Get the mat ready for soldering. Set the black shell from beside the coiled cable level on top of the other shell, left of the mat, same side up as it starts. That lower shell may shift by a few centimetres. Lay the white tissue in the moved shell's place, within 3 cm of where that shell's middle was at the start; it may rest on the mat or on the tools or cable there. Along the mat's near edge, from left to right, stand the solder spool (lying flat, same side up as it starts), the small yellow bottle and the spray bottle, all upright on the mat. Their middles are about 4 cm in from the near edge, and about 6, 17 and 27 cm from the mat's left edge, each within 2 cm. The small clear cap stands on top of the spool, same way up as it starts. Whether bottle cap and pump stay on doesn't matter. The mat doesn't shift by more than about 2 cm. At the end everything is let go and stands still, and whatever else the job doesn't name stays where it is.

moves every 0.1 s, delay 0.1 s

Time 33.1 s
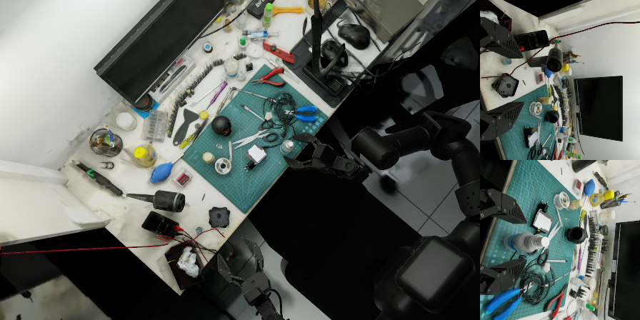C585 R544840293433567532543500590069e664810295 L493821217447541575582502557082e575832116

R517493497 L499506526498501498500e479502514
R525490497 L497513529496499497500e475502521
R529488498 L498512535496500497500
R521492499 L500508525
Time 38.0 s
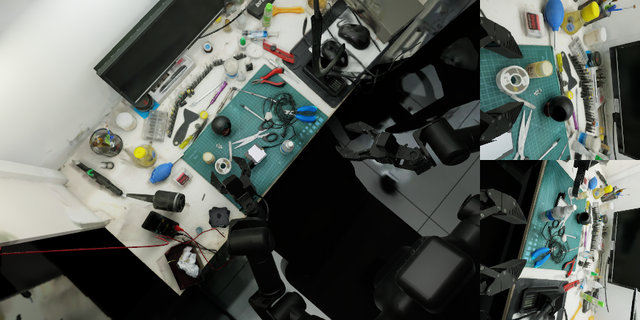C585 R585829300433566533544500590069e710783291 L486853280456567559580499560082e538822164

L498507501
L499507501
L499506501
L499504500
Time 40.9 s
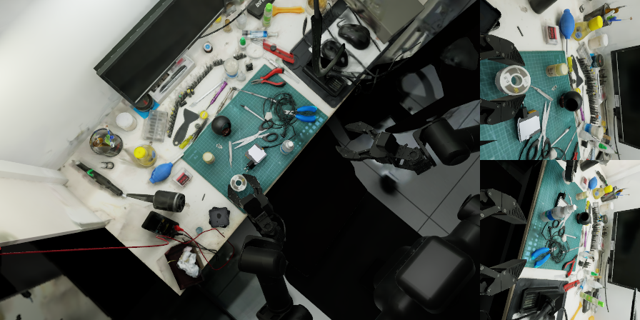C585 R585829300433566533544500590069e710783291 L500847264456567559580500560055e545828151

L510507488e502501480
L508512492
L509514493
L507510494
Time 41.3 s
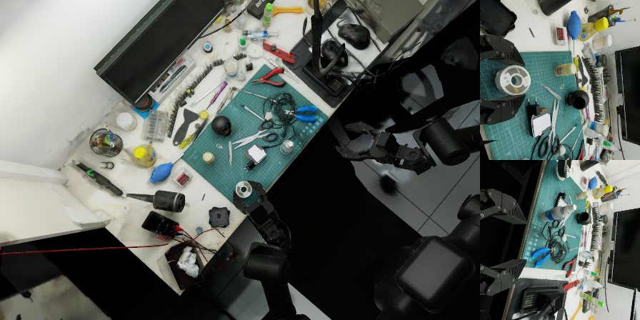C585 R585829300433566533544500590069e710783291 L504851260456567560580500560055e546829144

L506508495
L505507497
L505506497
L504505497
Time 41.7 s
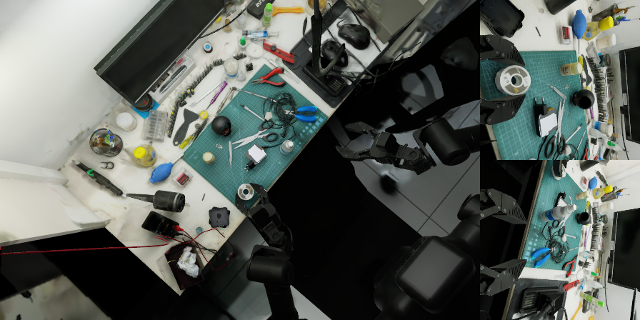C585 R585829300433566533544500590069e710783291 L506854258456567559580500560055e548830141

L504505497
L504505497
L504503499
L503501500
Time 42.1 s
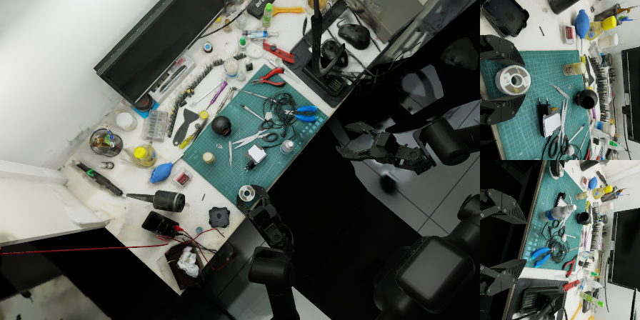C585 R585829300433566533544500590069e710783291 L507856257456567559580500560055e549830139

hold
hold
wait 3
L500500500500501500515
L500500500500501500515
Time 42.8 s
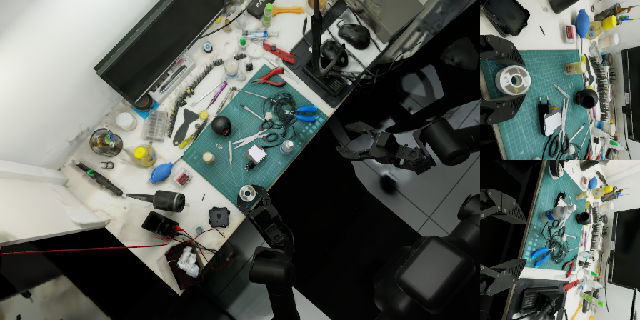C585 R585829300433566533544500590069e710783291 L507856257456567560581500559055e549830139

L499500499500500500513
L500499500500500500506
L502486496
L504473492
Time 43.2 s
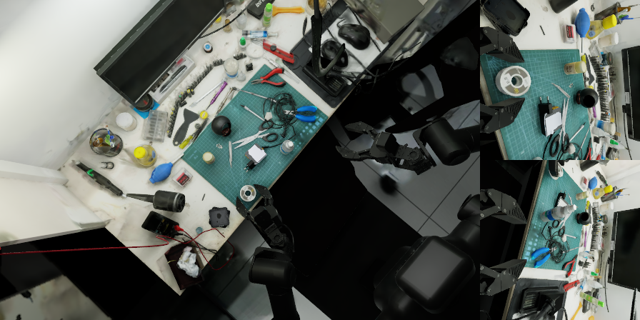C585 R585829300433566533544500590069e710783291 L508855256457568560581500559068e549830138

L494471483
L486477475502499502500
L483483469
L484490469501500501500
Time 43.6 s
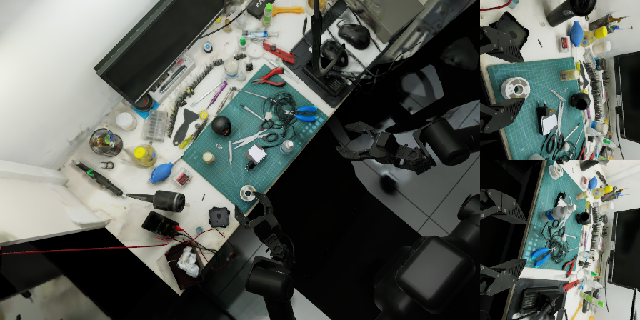C585 R585829300433566533544500590069e710783291 L506846248456567560581500559069e548828134

L480495469e496485462
L479499467501499501500
L487499479
L487500478
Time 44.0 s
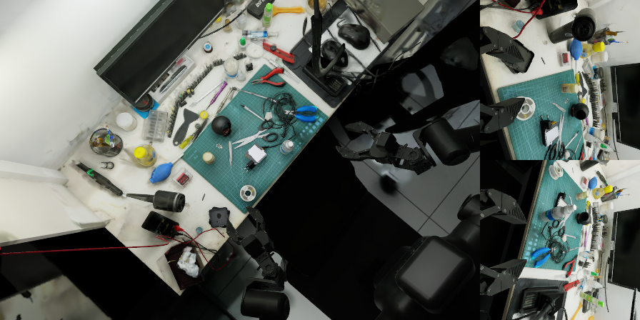C585 R585829300433566533544500590069e710783291 L499843237455565562581500559069e546823121

L484499474501500501500
L478499467
L487500478
L484499480501499501500
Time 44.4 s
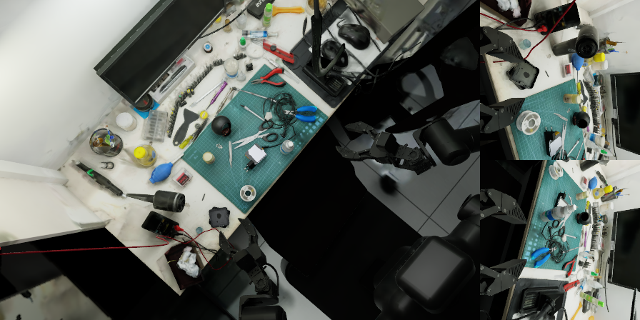C585 R585829300433566533544500590069e710783291 L493843227455564562581500559069e548818111

L480500476
L476501472
L482501480
L483501489500499501500
